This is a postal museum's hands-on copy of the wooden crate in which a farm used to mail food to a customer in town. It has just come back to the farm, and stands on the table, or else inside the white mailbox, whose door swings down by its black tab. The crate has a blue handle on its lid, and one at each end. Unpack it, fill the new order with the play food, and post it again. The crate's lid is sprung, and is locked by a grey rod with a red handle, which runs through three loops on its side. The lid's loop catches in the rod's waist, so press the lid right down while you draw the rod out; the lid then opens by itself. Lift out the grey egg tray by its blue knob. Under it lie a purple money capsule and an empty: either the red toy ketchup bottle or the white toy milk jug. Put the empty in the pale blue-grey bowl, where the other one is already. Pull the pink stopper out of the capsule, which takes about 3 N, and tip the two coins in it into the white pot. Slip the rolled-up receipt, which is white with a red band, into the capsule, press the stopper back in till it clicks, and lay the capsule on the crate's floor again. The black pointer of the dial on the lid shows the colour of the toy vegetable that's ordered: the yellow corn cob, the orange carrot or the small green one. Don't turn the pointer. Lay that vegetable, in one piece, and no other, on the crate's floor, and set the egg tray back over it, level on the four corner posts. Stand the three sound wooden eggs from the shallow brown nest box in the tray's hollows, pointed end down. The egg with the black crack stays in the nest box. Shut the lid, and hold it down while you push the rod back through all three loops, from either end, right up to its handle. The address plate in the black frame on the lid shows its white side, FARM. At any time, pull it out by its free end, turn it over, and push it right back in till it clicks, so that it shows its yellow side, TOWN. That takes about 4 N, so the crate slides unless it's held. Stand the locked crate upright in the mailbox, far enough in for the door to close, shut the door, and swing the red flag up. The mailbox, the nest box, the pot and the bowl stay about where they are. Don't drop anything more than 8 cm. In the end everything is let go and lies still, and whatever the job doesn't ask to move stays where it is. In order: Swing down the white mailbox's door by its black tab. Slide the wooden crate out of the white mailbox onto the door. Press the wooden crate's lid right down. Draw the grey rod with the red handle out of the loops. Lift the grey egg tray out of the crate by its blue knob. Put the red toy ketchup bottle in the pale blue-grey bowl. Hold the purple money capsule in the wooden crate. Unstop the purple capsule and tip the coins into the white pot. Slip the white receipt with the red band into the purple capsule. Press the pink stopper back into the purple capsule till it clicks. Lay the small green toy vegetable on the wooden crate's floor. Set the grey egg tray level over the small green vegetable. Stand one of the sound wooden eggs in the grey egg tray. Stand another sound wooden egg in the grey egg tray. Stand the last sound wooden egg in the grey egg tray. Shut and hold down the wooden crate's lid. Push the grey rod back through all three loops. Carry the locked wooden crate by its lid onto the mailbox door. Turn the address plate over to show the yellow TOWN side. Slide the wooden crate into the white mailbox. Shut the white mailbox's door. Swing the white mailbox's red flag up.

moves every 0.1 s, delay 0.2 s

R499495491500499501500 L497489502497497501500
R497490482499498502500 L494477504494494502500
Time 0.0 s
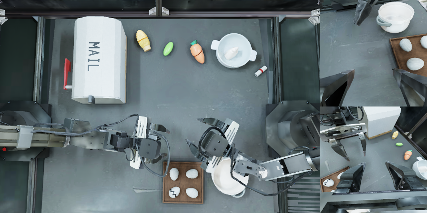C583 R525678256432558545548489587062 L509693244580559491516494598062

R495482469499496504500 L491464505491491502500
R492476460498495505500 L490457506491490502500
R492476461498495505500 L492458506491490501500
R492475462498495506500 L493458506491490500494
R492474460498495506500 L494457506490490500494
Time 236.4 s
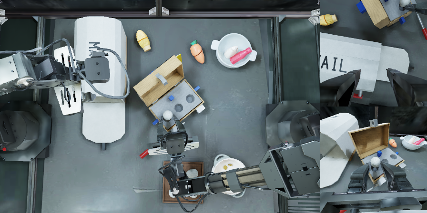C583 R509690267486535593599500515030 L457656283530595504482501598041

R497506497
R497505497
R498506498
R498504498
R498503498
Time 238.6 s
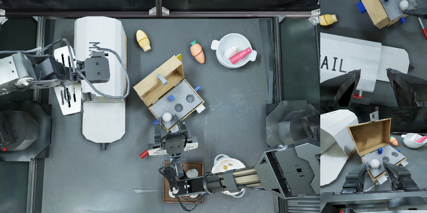C583 R509694267485535593599500516045 L457656283530595504482501598041

hold
R500490497
R500479494
R501472491499502501500
R501469489498502502500
R504475487493507504500
R506479484488511505500
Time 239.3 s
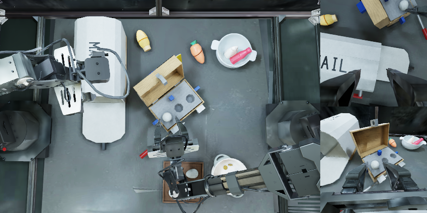C583 R509689265486535593599500515045 L457656283530595504482501598041

R508486484485514506500
R509491485484515507500
R509496485484516507500
R508496486484517508500
R508497487484517508500
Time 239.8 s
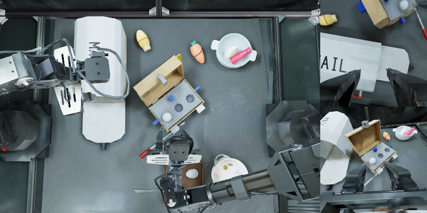C583 R512684258499550587600508497045 L457656283530595504482501598041

R508497489484517508500
R508497490483517507500
R508497489483517507500
R507497489483517508500
R507498488484517508500
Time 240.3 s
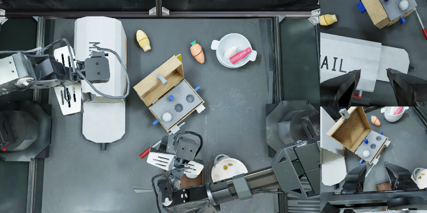C583 R516685251512569571595513471045 L457656283530595504482501598041

R506498488484517508500
R506498487483517508500
R507498488483516508500
R508499488483516507500
R509501488484516506500
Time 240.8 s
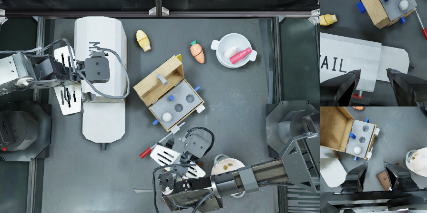C583 R519686245518585549583513446045 L457656283530595504482501598041

R509501488484517506500
R510501488483517506500
R509501488483517506500
R509501488483517506500
R509502487484517506500
